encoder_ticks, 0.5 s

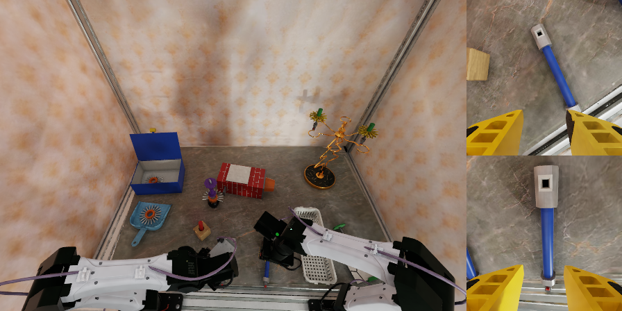R joints 54 82 49 -48 -4 66, 142 -89 66, 3 16 -99, -20 -97 -16, 38. L joints -73 67 41 -47 -22 -35, 113 95 97, 43 -18 -89, -60 -79 -13, 40. Camera -86 24 823, 69 3 -72, 4 -100 -1
2659,2985,2604,1504,2002,2799,38,1216,2814,2516,1513,1798,1655,40

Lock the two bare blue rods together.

2659,2985,2604,1504,2002,2799,38,1147,2780,2435,1649,1795,1346,40
